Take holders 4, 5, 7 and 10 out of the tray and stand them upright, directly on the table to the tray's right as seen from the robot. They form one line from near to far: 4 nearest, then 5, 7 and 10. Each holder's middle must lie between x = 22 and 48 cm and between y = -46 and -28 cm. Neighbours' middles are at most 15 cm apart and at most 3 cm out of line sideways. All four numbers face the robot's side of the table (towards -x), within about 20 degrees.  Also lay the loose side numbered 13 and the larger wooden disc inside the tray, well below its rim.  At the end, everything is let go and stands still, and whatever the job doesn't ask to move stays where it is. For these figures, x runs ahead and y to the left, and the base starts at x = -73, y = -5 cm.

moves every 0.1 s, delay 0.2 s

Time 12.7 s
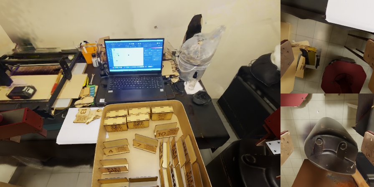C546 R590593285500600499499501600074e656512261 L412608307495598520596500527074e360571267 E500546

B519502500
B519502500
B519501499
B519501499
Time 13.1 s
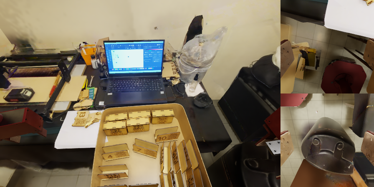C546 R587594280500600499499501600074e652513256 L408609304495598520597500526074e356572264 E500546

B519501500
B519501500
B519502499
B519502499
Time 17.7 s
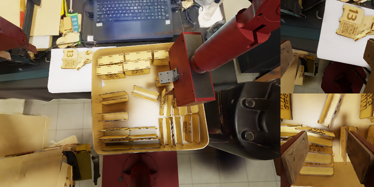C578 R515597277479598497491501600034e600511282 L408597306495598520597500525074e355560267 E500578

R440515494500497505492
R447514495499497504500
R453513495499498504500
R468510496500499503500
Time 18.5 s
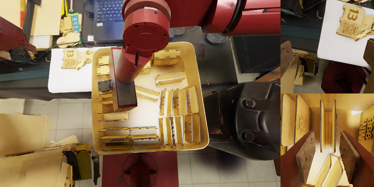C578 R479604274470595495485500599025e571522282 L407594305495598520597500526074e354558265 E500578

hold
hold
hold
R499506503
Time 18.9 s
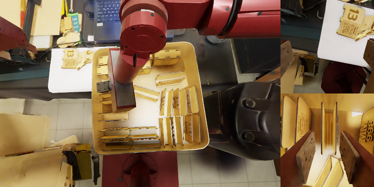C578 R479604274470595495485500599025e571524283 L407594305495598520597500526074e354558265 E500578

R498511506
R498518507500501501491
R498523509500501501491
R499520506e499522501
R499516501e499520500
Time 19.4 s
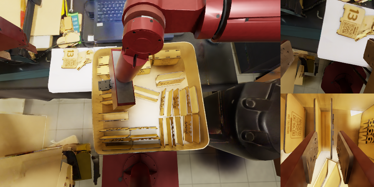C578 R478611278469595496486500599018e571528283 L407594305495598520597500526074e354558265 E500578

R499515500
R500515500
R500513499
R500511499
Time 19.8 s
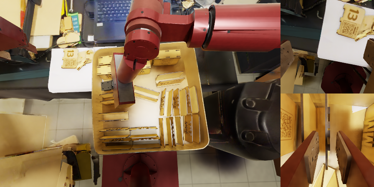C578 R478618278469595495486500599017e570535283 L407594305495598520597500526074e354558265 E500578

R500506500500500500483e500512500
R500502500500500500483e500509500
hold
hold
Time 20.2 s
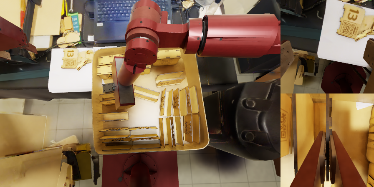C578 R477621278469595496486500599003e570538283 L407594305495598520597500526074e354558265 E500578

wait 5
R500494500
R500488500
R500477500
R500469500
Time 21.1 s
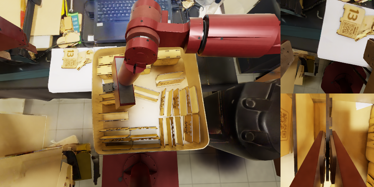C578 R478619278469595496486500599003e571537283 L407594305495598520597500526074e354558265 E500578

R500458501e502482500
R500448501e501477499
R500451501
R500458500
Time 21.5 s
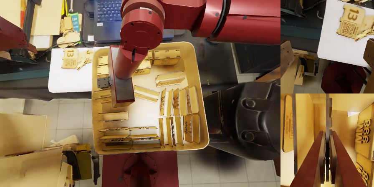C578 R478601278469595496486500599003e571529283 L407594305495598520597500526074e354558265 E500578

R500471500
R500482500
R500491500
R500498500
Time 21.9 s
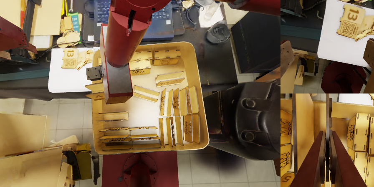C578 R478588278469595496485500599003e571522282 L407594305495598520597500526074e354558265 E500578

hold
hold
R508499502
R516499504
R532500509500501500499
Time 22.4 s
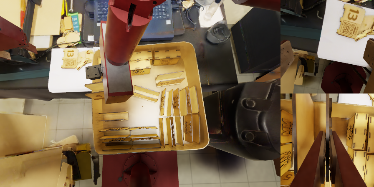C578 R479587278469595496485500599003e575521283 L407594305495598520597500526074e354558265 E500578

R545500512500502500499
R555500516499503500499
R562499517499503500499
R564499517500503500499
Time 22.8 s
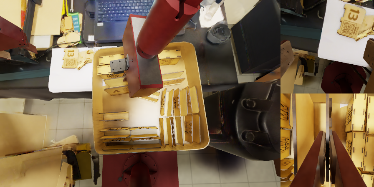C578 R497587283469595496488500599003e591520285 L407594305495598520597500526074e354558265 E500578

R563500517
R563500517500503500499
R563499517500504500499
R564499516
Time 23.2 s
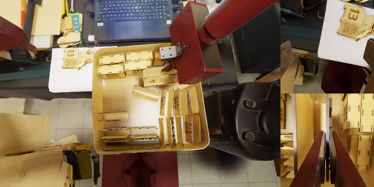C578 R524586290468595497491500600003e617520282 L407594305495598520597500526074e354558265 E500578

R564500516500503500499
R563500516500504500499
R563499516500503500499
R558507514499503500499
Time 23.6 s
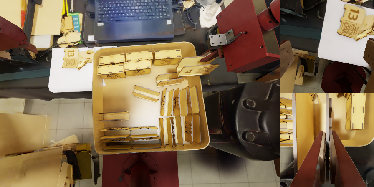C578 R552586297468595499495500600003e640521273 L407594305495598520597500526074e354558265 E500578

R552516513499503500499
R531530508
R513542503
R505546500
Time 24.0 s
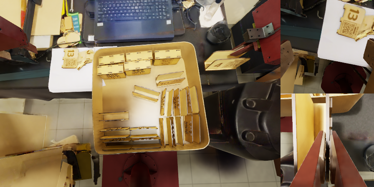C578 R573593303469595499498500600003e653526263 L407594305495598520597500525074e354558266 E500578

R501546499
R500542499
R500539499
R500527499
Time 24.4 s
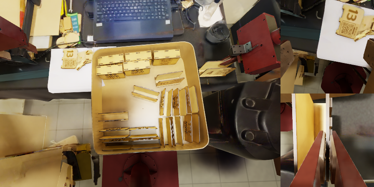C578 R575615302468595499499501600003e656536262 L408597306495598520597500525074e355560267 E500578

R500516499
R499511500
R500510500
R500505500500500500514
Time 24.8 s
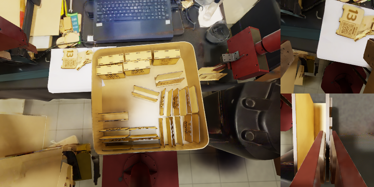C578 R575623302468595499499501600003e655540262 L408597306495598520597500525074e355560267 E500578

R500502500500500500511
hold
hold
hold
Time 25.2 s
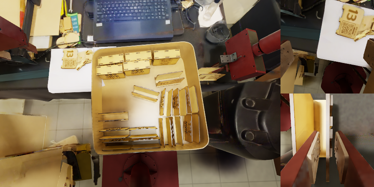C578 R575625302468595499499501600014e655541262 L408597306495598520597500525074e355560267 E500578

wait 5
R500493500
R500486500
R500474500
R500465500
R494459494500504499500
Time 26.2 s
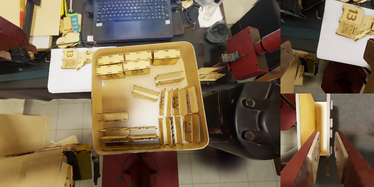C578 R575619302469595498498501600014e655538262 L408597306495598520597500525074e355560267 E500578

R488455487499507498500
R478471477498518497500
R469488469496529496500
R466496464496529495505
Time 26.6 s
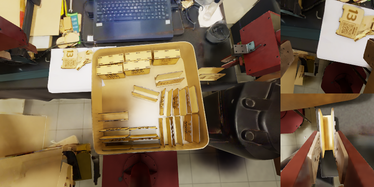C578 R569603296471596502517503599014e652529264 L408597306495598520597500525074e355560267 E500578

R463499462496528494505
R462500461495528494500
R462500460495529495500
R463500460496529495500e435476523
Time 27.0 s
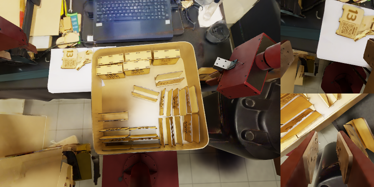C578 R551602277482598505566508575018e633520274 L408597306495598520597500525074e355560267 E500578

R463500460496529494500e429477518
R463502460495529494506
R462505459495528494506
R467508464496525495500
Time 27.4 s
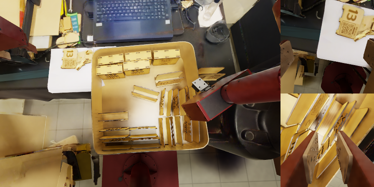C578 R538603262492600504592506540023e609514281 L408597306495598520597500525074e355560267 E500578

R471510469497521496500
R480507478498514497500
R488505486498508498500
R495503494499504499500
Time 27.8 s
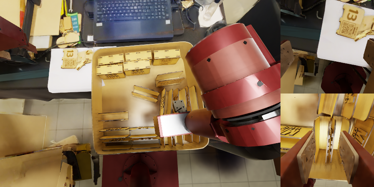C578 R525606249499600501600501509024e587514283 L408597306495598520597500525074e355560267 E500578

hold
hold
hold
R498505502
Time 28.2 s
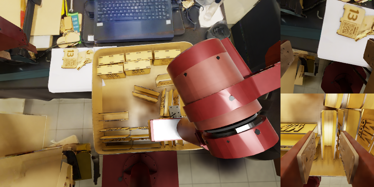C578 R523604248500600500600500506024e582513283 L407594305495598520597500526074e354558265 E500578

R497511504500501500500
R495518505500502500492
R494523506500502500492
R496520503
R498515501e499519503
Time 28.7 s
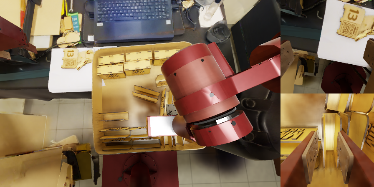C578 R521611250500600500600500503018e580517284 L407594305495598520597500526074e354558265 E500578

R499514500e500520503
R500514499
R500512499
R500511500
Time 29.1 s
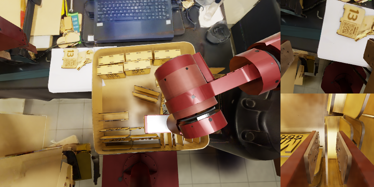C578 R521618250500600500600500503018e579524285 L407594305495598520597500526074e354558265 E500578

R500506500500500500483
R500502500500500500483e502507501
Re502506501
hold
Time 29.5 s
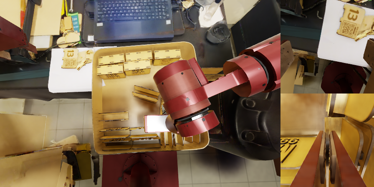C578 R520621250500600500600500503003e579526285 L407594305495598520597500526074e354558265 E500578

hold
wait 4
R499494499
R499487499
R499477500
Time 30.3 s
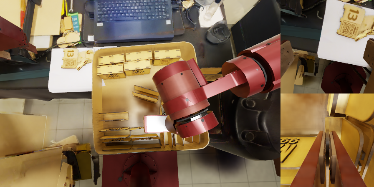C578 R520620250500600500600500503003e579526285 L407594305495598520597500526074e354558265 E500578

R499470500
R500458500e507482499
R501448501e509476497
R500452501
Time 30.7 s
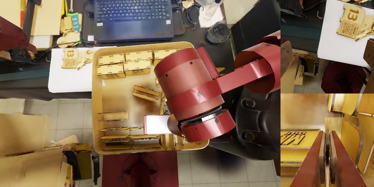C578 R520604250500600500600500503003e581518284 L407594305495598520597500526074e354558265 E500578

R500458501
R500471501
R500482500
R500491500
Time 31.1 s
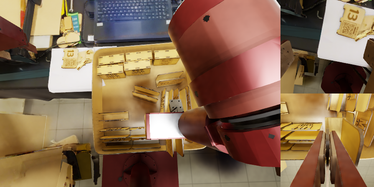C578 R520589250500600500600500503003e583511283 L407594305495598520597500526074e354558265 E500578

R500498501
hold
hold
hold
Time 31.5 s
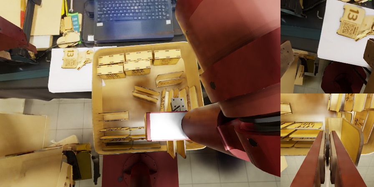C578 R520587250500600500600500503003e585509282 L407594305495598520597500526074e354558265 E500578

R505500505500495500499
R509500511500491500499
R517500523500483500499
R524500533500476500499
R530500540500472500499
R534499544500468500499
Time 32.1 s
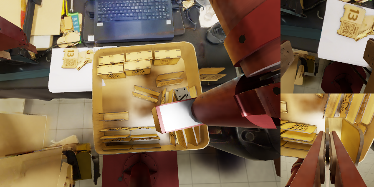C578 R527587259500600500595500530003e594511283 L407594305495598520597500526074e354558265 E500578

R535499545500468500499
R534500545500468500499
R534500545499468500499
R535499545499468500499
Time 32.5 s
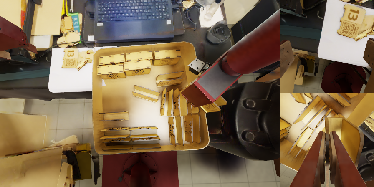C578 R542586279500600500566500575003e612516283 L407594305495598520597500526074e354558265 E500578

R535500545500468500499
R535501544500467500499
R528509536500472500499
R522518528500478500499
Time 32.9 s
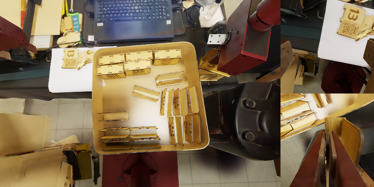C578 R556586299500600499518501598003e624520281 L407594305495598520597500526074e354558265 E500578

R513532516500489500499
R506542507
R503545502
R500546500
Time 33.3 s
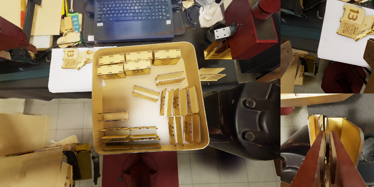C578 R562601307500600500499500600003e628528280 L407594305495598520597500526074e354558265 E500578

R500542499
R501537499
R500525500
R500516499
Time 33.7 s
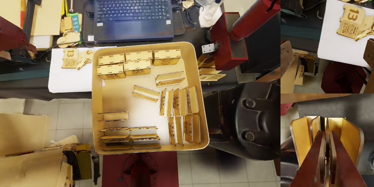C578 R563617307500600500499500600003e628536280 L407594305495598520597500526074e354558265 E500578

R500511499
R500510500e499500500
R500506500500500500514
R500501500500500500512
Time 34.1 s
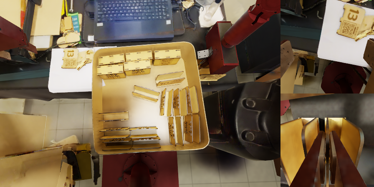C578 R563622307500600499499501600002e628539280 L407594305495598520597500526074e354558265 E500578

hold
hold
hold
hold
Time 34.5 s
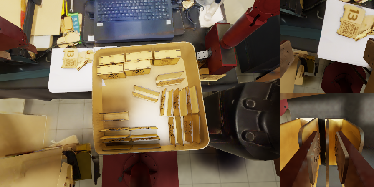C578 R563623307500600499499501600015e628538280 L407594305495598520597500526074e354558265 E500578

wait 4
R500492500
R500484500
R500470500
R500459500
R484457493500502500500
R468458486500505500500
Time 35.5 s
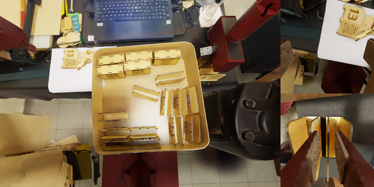C578 R563611307500600499499501600015e626533281 L407594305495598520597500526074e354558266 E500578

R453476479500506500504
R444494474500507500500
R442499472500507500500
R442500472500507500500
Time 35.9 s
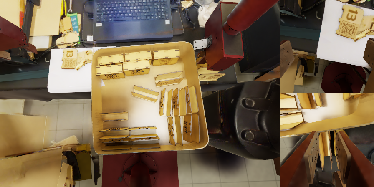C578 R546602298500600499511501599018e615529283 L408597306495598520597500525074e355560267 E500578

R441502472500507500506
R441504471500507500506
R448507474500506500500
R454510477500506500500e453503494
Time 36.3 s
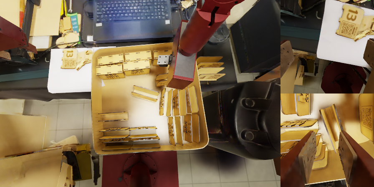C578 R520603287500600499524501597024e593530286 L408597306495598520597500525074e355560267 E500578

R468508484500504500500e467502494
R480506490500502500500
R491503496
R498501499
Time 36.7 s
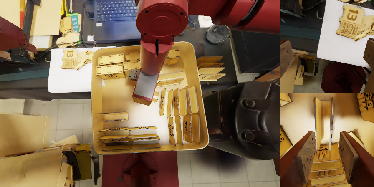C578 R504604279500600499529501596024e576529285 L406594305495598520597500526074e354558265 E500578

hold
hold
R502505501
R504510503
R507517505500500500492
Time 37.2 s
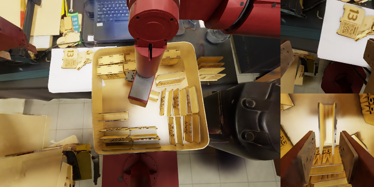C578 R504605279500600499529501596024e575530284 L407594305495598520597500526074e354558265 E500578

R509522505500501499492
R506520503
R502515501
R501514501
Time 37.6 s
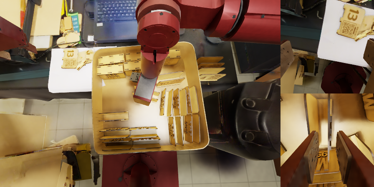C578 R507613281501600499530501595017e577534285 L407594305495598520597500526074e354558265 E500578

R500514500
R500513500
R500511500e501514500
R500506500500500500483e501510500
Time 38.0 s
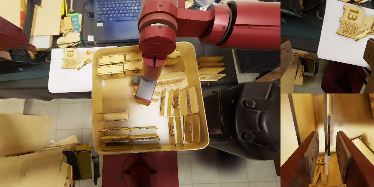C578 R507619281501600499531501595017e577538285 L407594305495598520597500526074e354558265 E500578

R500502499500500500483
hold
hold
hold
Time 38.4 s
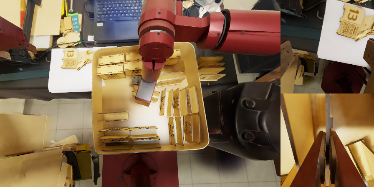C578 R507620281501600499530500595003e577540285 L407594305495598520597500526074e354558265 E500578

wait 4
R499493500
R498488500
R498478501
R499470500
R500459500
R500449501
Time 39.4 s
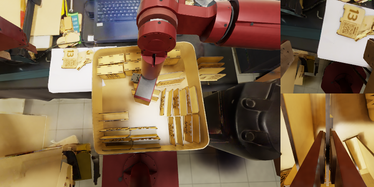C578 R507612281501600500530500595003e577535285 L407594305495598520597500526074e354558265 E500578

R499452501
R500458500
R500472500
R500483501
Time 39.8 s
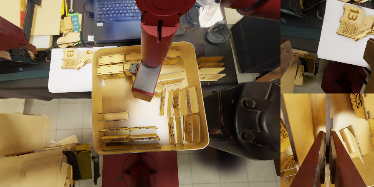C578 R507591281501600500531500595003e577525284 L407594305495598520597500526074e354558265 E500578

R500491500
R500498500
R500500500
hold
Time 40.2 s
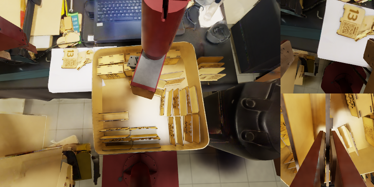C578 R507587281501600500531500595003e577521284 L407594305495598520597500526074e354558265 E500578

R506500504500499500499
R512500508500498500499
R524500517500496500499
R535499525500495500499
R544499531500494500499
